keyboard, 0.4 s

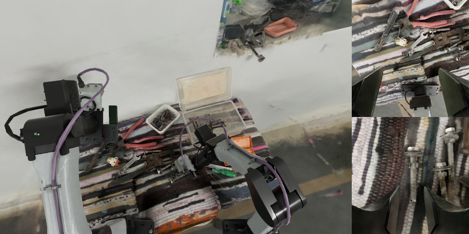R 29 848 159, -71 60 -37, -46 0 89, 37. L -236 567 224, -1 87 48, 100 2 -2, 87. Camera 875, -1 90 44, 100 1 0

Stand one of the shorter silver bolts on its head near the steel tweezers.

R> f6
